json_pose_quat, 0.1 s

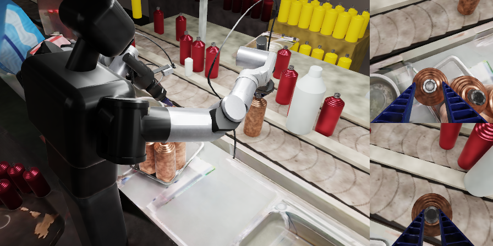R 654 -186 201, 59 22 -77, 35 -94 0, 24. L 396 80 160, 61 -21 -76, -33 -94 0, 46. Camera -305 -714 873, 56 56 -62, 71 -70 1
{"right": {"position": [0.654, -0.186, 0.201], "rotation": [0.062, -0.927, -0.167, -0.331], "gripper": 0.024}, "left": {"position": [0.396, 0.080, 0.160], "rotation": [0.059, 0.926, -0.157, 0.339], "gripper": 0.046}}

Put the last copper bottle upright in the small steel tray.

{"right": {"position": [0.649, -0.180, 0.229], "rotation": [0.064, -0.925, -0.170, -0.335], "gripper": 0.000}, "left": {"position": [0.394, 0.100, 0.185], "rotation": [0.057, 0.926, -0.157, 0.339], "gripper": 0.048}}
